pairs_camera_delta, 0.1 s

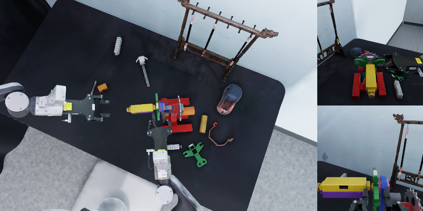R 0 41 828, -7 -98 18, 100 -8 -3, 26. L -182 10 799, 89 5 45, 7 97 -25, 37. Camera 1029, 0 -24 -97

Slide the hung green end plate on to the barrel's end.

R: position x=+0 y=-1 z=-1 grip=-4 | L: position x=+0 y=+0 z=+0 rotation rx=+0.0 ry=+0.1 rz=+0.0 grip=+1
